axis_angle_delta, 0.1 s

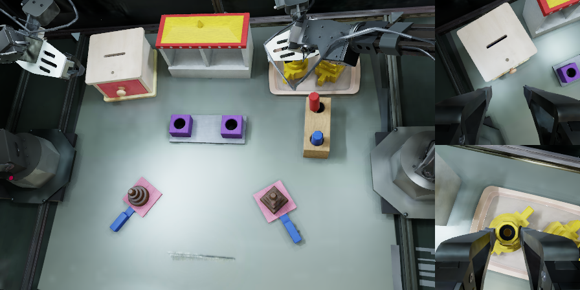R 269 -203 93, 46 11 -88, 23 -97 0, 24. L 165 276 231, 39 -18 -90, -43 -90 0, 40. Camera -241 -192 854, 33 20 -92, 7 -98 -18

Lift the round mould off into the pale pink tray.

right position: 0.0 0.0 -0.7; rotation: 0.56 0.44 0.70 0.1; gripper: 1.2
left position: 0.0 0.0 0.0; rotation: 0.94 0.34 -0.02 0.1; gripper: 4.1
